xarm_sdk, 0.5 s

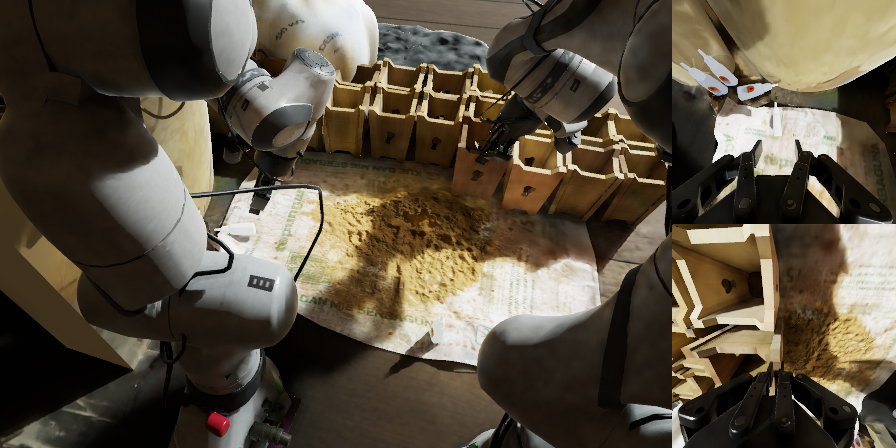R 551 -94 170, 6 34 -94, -100 -4 -8, 12. L 348 333 119, -11 38 -92, 98 22 -3, 54. Camera -206 -27 845, 58 20 -79, 30 -95 -2
right.set_servo_cartesian([551.1, -94.4, 170.5, -175.3, 19.5, -86.3])
right.set_gripper_position(113)
left.set_servo_cartesian([348.2, 333.3, 119.3, -178.1, -23.6, 101.8])
left.set_gripper_position(523)

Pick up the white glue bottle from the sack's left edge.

right.set_servo_cartesian([550.5, -93.7, 167.6, -176.6, 20.0, -86.5])
right.set_gripper_position(0)
left.set_servo_cartesian([339.6, 337.4, 72.3, -180.2, -27.3, 106.2])
left.set_gripper_position(516)
